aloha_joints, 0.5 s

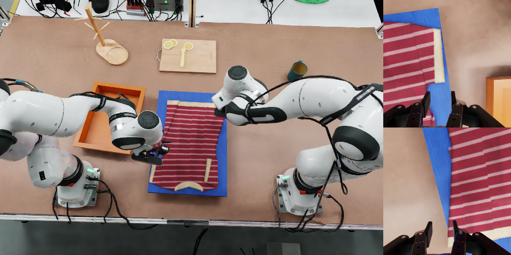R joints 0 -6 50 -144 2 140 -118, 295 -183 148, 2 -6 -100, 22 97 -5, 38. L joints -69 -12 -9 -156 -2 141 113, 86 157 140, -1 6 -100, 16 98 6, 38. Camera -276 0 1282, 40 -1 -92, 3 -100 2
[-1.206, -0.212, -0.154, -2.725, -0.043, 2.454, 1.978, 0.42, 0.007, -0.100, 0.878, -2.522, 0.035, 2.438, -2.060, 0.42]

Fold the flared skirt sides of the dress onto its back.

[-1.239, -0.322, -0.249, -2.832, -0.128, 2.509, 1.876, 0.42, -0.043, 0.043, 0.826, -2.427, -0.055, 2.462, -2.076, 0.42]
